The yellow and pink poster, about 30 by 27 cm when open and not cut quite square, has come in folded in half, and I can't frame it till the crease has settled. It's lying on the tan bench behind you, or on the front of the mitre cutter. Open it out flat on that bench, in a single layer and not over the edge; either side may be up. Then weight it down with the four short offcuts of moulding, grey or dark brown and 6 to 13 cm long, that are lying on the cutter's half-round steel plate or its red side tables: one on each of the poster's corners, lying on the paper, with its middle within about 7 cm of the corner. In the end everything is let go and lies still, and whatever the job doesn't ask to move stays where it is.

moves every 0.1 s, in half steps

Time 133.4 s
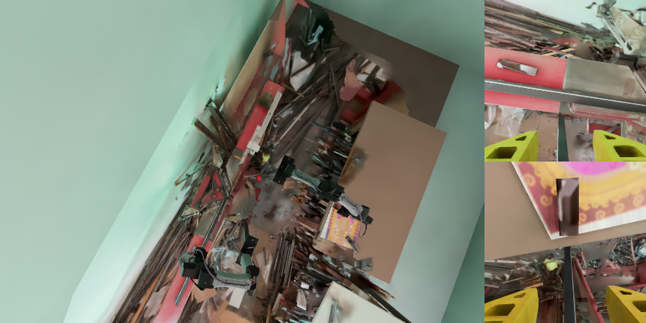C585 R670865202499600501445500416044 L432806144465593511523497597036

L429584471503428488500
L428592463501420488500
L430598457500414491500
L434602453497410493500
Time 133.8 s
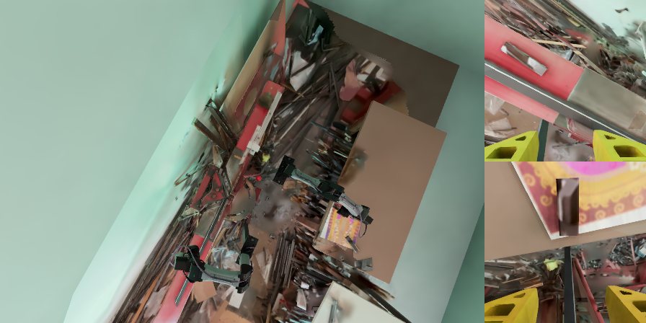C585 R670865202500600501445500416044 L423821140472596500487497599036

L443604452496410495500
L448606449495410498500
L458604447492410502500
L464600446490414502500
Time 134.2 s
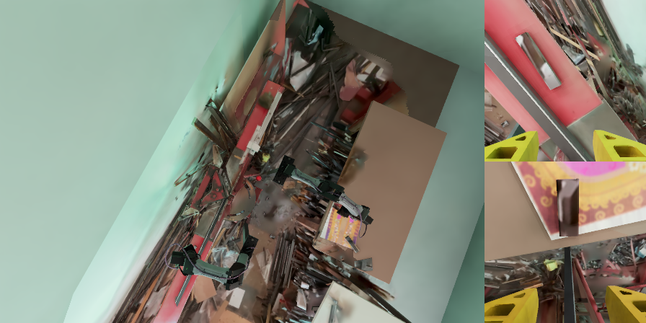C585 R670865202500600500445500416044 L418838135479597488449500586036

L472594449489420505500
L479586450487426506500
L489576452487434506500
L493564455487444506500
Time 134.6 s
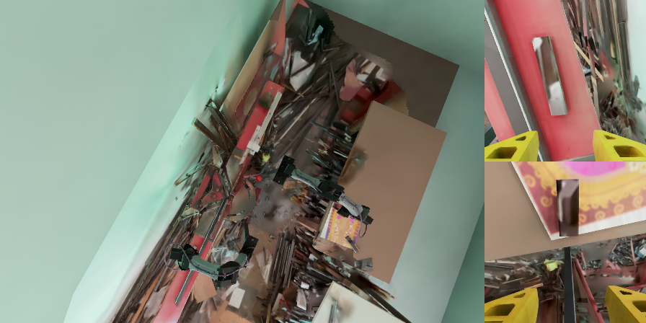C585 R670865202500600500445500416044 L415851131484596478424502565036

L497550460489454505500
L500536467490466502500
L504522474491478500500
L508516479490486498500
